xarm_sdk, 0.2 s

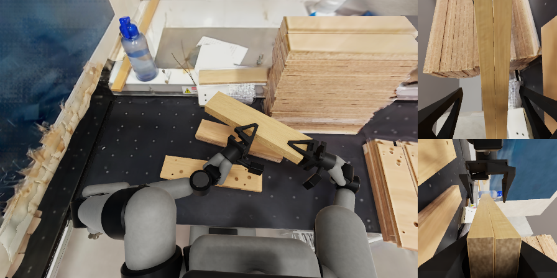R 339 -174 181, 38 92 5, 1 -6 100, 37. L 381 -56 187, 74 -67 -1, 0 1 -100, 88. Camera 43 61 738, 49 4 -87, 5 -100 -2
right.set_servo_cartesian([339.1, -173.7, 181.3, 87.2, -1.8, 157.8])
right.set_gripper_position(351)
left.set_servo_cartesian([380.8, -55.9, 187.4, -90.5, 0.4, -132.3])
left.set_gripper_position(832)

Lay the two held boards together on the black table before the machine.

right.set_servo_cartesian([338.5, -174.1, 186.6, 86.3, -1.2, 157.8])
right.set_gripper_position(0)
left.set_servo_cartesian([378.6, -54.9, 174.8, -92.6, -0.4, -132.5])
left.set_gripper_position(847)
